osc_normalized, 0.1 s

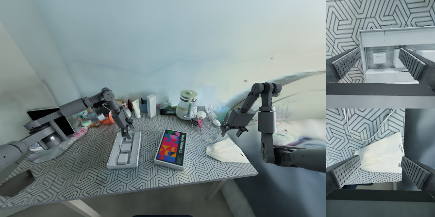R 511 -412 117, 3 0 -100, 0 -100 0, 81. L 568 215 71, -1 -24 -97, -100 -1 1, 79. Base. Camera 55 0 650, 81 0 -58, 0 -100 0

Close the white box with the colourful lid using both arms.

[0.000, 0.000, 0.000, 0.000, 0.000, 0.000, -1.00, -0.048, -0.253, -0.011, -0.143, 0.013, -0.112, -1.00, 0.000, 0.000, 0.000]
